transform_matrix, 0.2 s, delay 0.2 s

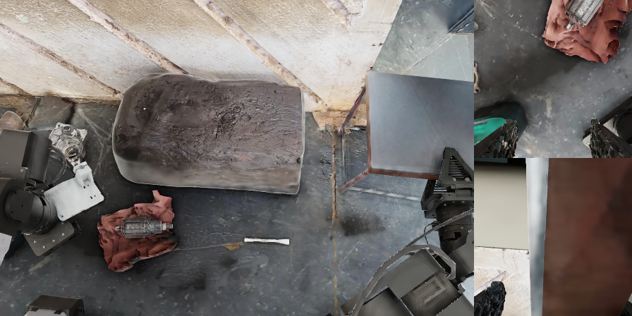R 319 -420 204, 100 6 2, 3 -5 -100, 64. L 159 231 204, 19 3 -98, -75 -63 -17, 51. Camera -55 -81 963, 42 3 -91, 7 -100 0
right matrix: 0.060 0.028 0.998 0.319 -0.997 -0.045 0.062 -0.420 0.047 -0.999 0.025 0.204; gripper: 0.064
left matrix: 0.627 -0.755 0.194 0.159 -0.773 -0.634 0.026 0.231 0.103 -0.166 -0.981 0.204; gripper: 0.051

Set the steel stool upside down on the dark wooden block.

right matrix: -0.001 0.006 1.000 0.323 -1.000 -0.027 -0.001 -0.430 0.027 -1.000 0.006 0.198; gripper: 0.003
left matrix: 0.626 -0.755 0.192 0.160 -0.773 -0.634 0.026 0.231 0.102 -0.165 -0.981 0.204; gripper: 0.052
